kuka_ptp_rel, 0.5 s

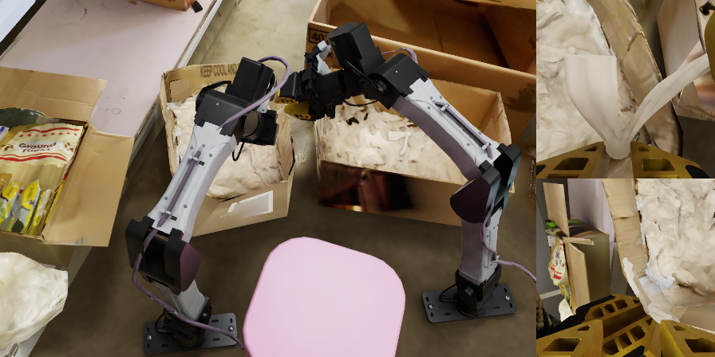R joints 37 111 123 -53 -31 64, 346 69 340, 20 81 -55, -10 -54 -84, 31. L joints -31 89 102 -71 1 -11, 319 120 293, 46 -27 -84, -36 -93 11, 11. Camera -310 177 1145, 51 -6 -86, -11 -99 0

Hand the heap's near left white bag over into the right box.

R: PTP_REL {A1 -0.65, A2 0.22, A3 1.50, A4 -3.88, A5 -1.06, A6 -1.02}
R: GRIP(31.5)
L: PTP_REL {A1 -0.27, A2 -0.24, A3 -0.58, A4 0.58, A5 -0.66, A6 -0.25}
L: GRIP(6.9)
